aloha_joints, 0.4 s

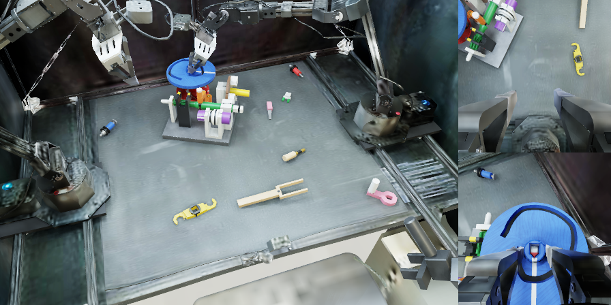R joints -31 26 -18 6 50 -8, 283 55 158, 20 49 -85, 92 -40 -1, 28. L joints 5 -32 8 -2 93 4, 19 237 351, 0 -38 -93, -100 0 0, 39. Camera -712 228 864, 64 -19 -74, -29 -96 0
[0.095, -0.567, 0.133, -0.032, 1.615, 0.074, 0.65, -0.537, 0.460, -0.317, 0.096, 0.865, -0.143, 0.45]

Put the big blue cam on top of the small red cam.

[0.095, -0.567, 0.133, -0.032, 1.615, 0.074, 0.64, -0.521, 0.458, -0.304, 0.038, 0.858, -0.054, 0.34]
